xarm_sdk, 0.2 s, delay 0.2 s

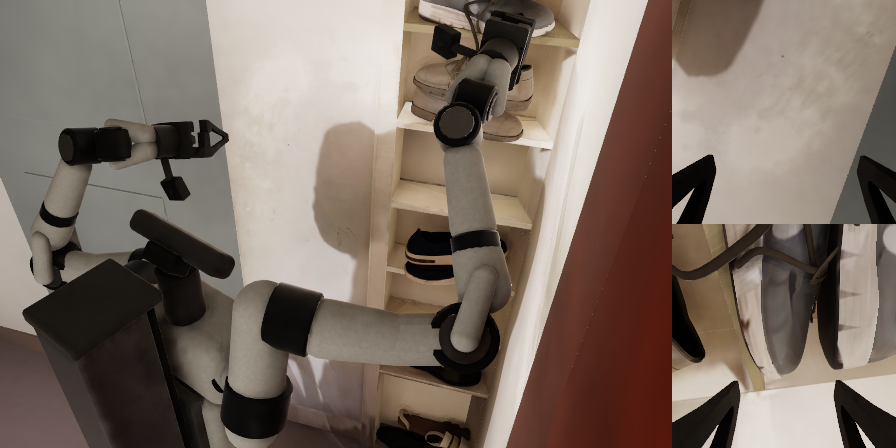R 598 -215 425, 99 14 8, -7 -10 99, 60. L 320 256 199, 93 1 -36, -13 94 -31, 89. Base. Camera -313 -544 736, 63 48 -60, 61 -79 0
right.set_servo_cartesian([598.4, -215.3, 425.0, 85.4, -5.0, 98.6])
right.set_gripper_position(566)
left.set_servo_cartesian([320.2, 256.3, 198.6, -139.3, 61.7, -135.0])
left.set_gripper_position(843)
base.move(0.0, 0.0, 0.0)

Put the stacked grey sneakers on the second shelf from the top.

right.set_servo_cartesian([604.3, -215.0, 423.0, 85.8, -5.2, 98.5])
right.set_gripper_position(575)
left.set_servo_cartesian([320.2, 256.2, 198.8, -139.5, 61.7, -135.2])
